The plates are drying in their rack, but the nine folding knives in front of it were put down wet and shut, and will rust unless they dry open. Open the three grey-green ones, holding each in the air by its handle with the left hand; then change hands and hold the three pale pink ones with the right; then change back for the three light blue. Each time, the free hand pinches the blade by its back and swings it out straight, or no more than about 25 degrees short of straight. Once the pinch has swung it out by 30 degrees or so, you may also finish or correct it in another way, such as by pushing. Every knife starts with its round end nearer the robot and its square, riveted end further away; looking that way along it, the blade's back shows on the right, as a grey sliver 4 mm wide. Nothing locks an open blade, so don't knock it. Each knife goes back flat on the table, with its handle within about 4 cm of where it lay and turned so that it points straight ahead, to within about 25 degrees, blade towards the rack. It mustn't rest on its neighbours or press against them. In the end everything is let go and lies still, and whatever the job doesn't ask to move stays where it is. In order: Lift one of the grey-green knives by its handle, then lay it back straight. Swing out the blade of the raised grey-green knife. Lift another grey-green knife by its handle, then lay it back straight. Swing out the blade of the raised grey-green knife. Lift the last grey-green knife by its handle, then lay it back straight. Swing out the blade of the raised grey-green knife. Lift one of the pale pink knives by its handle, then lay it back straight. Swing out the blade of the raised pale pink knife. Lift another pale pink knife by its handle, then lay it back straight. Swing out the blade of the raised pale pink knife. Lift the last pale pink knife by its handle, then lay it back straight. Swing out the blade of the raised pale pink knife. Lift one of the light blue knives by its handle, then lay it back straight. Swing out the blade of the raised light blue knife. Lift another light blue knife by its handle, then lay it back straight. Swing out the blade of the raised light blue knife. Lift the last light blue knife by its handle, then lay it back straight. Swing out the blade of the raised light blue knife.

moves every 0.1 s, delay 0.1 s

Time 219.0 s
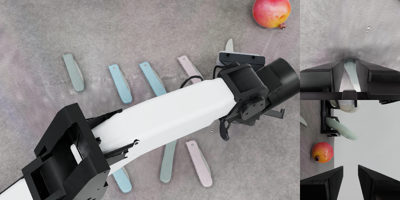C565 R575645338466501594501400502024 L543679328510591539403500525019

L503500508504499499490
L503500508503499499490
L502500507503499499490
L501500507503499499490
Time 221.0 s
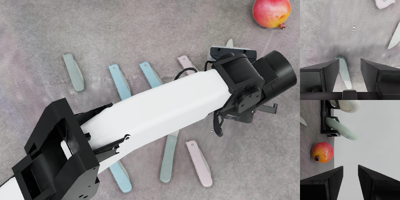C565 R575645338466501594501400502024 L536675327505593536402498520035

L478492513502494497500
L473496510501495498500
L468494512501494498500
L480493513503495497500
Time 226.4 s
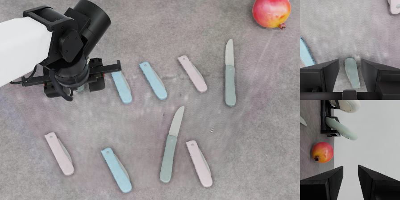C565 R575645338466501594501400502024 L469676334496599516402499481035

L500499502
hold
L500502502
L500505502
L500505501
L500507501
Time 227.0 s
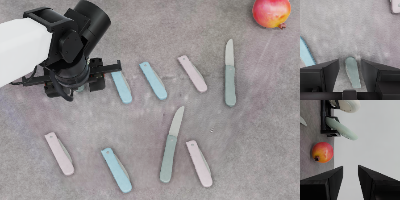C565 R575645338466501594501400502024 L469676335496598517402499481035

L499508501
L499508501
L500506501
L500505501
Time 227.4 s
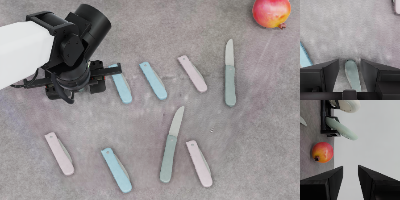C565 R575645338466501594501400502025 L469678335496598517402499481035

L499503501
L499502500
hold
hold
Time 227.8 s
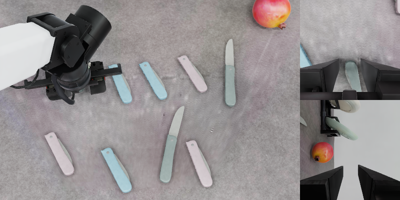C565 R575645338466501594501400502025 L469679335496598517402499481035

hold
hold
R500500500500500500492 L500501501500500500466
R500500500500500500492 L500501501500500500466
R500500500500500500495 L500500500499500500481
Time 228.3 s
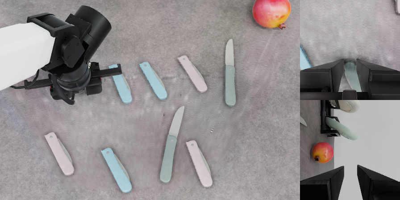C565 R575645338466501594501400502020 L469679335496598517402499481019

L500500500499500500483
L499501499499500500483
L499501498499500500483
R496500499 L500496498
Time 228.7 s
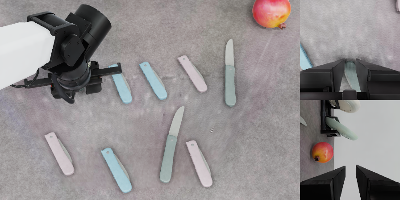C565 R575645338466501594501400502017 L469679335496598517402499481018

R492500499 L500492499
R482501497500498500500 L501490498500504500490
R475501494500497500500 L502490497500509500490
R469501493500497500500 L503488496500514500490
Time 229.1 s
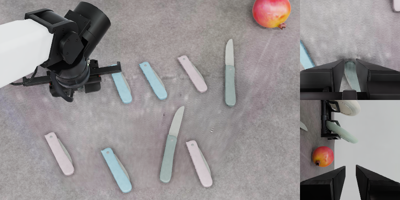C565 R570645338465502593501400502017 L469677335496598517401499484018

R466501493500497500500 L504485494499518500490
R477500496 L504488494499514499490
R477500497501499500500 L505487494499514499490
R470501497500499500500 L506484492499516500490
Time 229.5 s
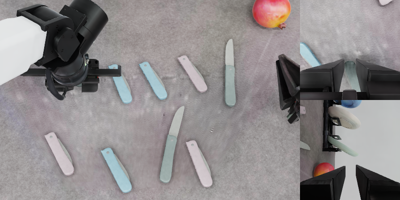C565 R558646335460502592500400502017 L470673334499598518400498501018

R473501497 L506484493499515499490
R474501497500500500500 L507484493499514499490
R470502497500499500500 L506484492499515499490
R470501497 L507484492499515499490
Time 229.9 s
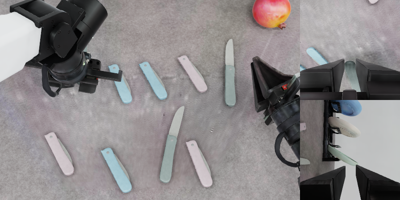C565 R546646334457502590500400502017 L471667333502598518402498519018

R470500496500499500500 L507485492499515499490
R468501494 L507485491499515500490
R467502493499499500500 L507484490499515499490
R470502490 L508484490499515499490
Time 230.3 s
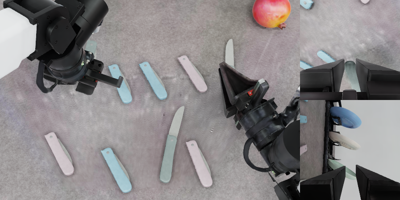C565 R532646331453501589499400501017 L473661331504598517407498537018

R470503486499499500500 L508484490499516499490
R472504486 L508485490499515499490
R473502485500499500500 L509485488499516499490
R473502482500499500500 L510484487499517499490
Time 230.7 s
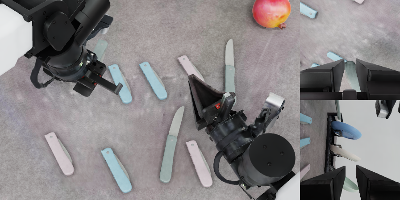C565 R519646325451502587499400501017 L475656328507598516415497553018

R478502485 L509487488499515499490
R478502487499499500500 L510488487499515499490
R477502489499499499500 L511489485499516499490
R479504490 L511489486499515498490
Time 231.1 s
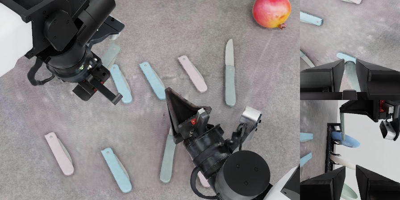C565 R509646319449500586499400500017 L478651325509599515427497568018

R483505493499499499500 L510492487499514498490
R486505496 L509494488499514498490
R487503497499498499500 L509495489498513498490
R490502498 L508496491498510499490
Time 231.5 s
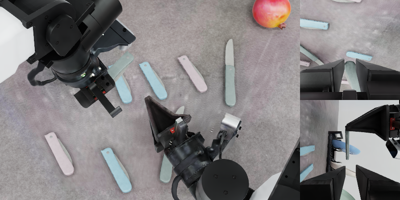C565 R502647316446501584499400500017 L481649321512598513440497580018

R492504499 L507497491499509499490
R492504500499499499500 L507498491499510499490
R493504501 L507498491498510498490
R494504501499498499500 L506497492498509498490
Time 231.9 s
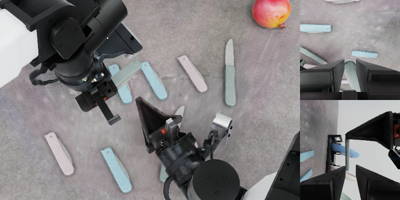C565 R498646316445500584499400500017 L482649319512599511450497586018

R495504502 L506498493498508498490
R495504504 L506498493499509498490
R496504503 L506498493499507498490
R498504501499498498500 L505498494499505498490
